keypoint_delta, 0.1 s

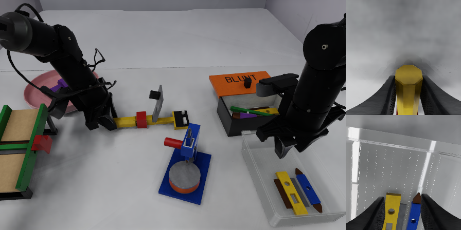R 232 361 301, 6 100 3, 96 -6 27, 37. L -153 408 424, 31 95 4, -11 -1 99, 25. Camera 427, 0 67 74, 100 0 0

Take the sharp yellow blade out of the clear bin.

R502501490487498499499502491 L500500500503500475497500525
